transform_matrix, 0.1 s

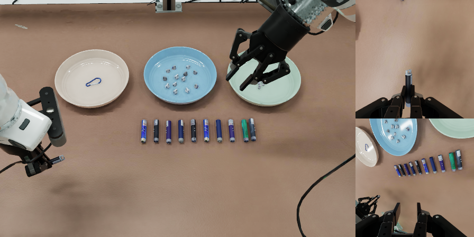R 516 -140 210, -27 57 -78, -36 -81 -46, 35. L 391 277 84, 5 -13 -99, -94 -34 0, 12. Camera -8 -2 854, 55 -1 -83, -1 -100 1
right matrix: 0.893 -0.364 -0.265 0.516 -0.161 -0.807 0.568 -0.140 -0.421 -0.464 -0.779 0.210; gripper: 0.035
left matrix: 0.335 -0.941 0.048 0.391 -0.932 -0.338 -0.129 0.277 0.138 -0.002 -0.990 0.084; gripper: 0.012

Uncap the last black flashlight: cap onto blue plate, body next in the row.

right matrix: 0.719 -0.640 -0.271 0.516 -0.406 -0.704 0.583 -0.139 -0.563 -0.309 -0.766 0.212
left matrix: 0.332 -0.937 0.106 0.395 -0.908 -0.348 -0.232 0.249 0.255 -0.020 -0.967 0.107; gripper: 0.000
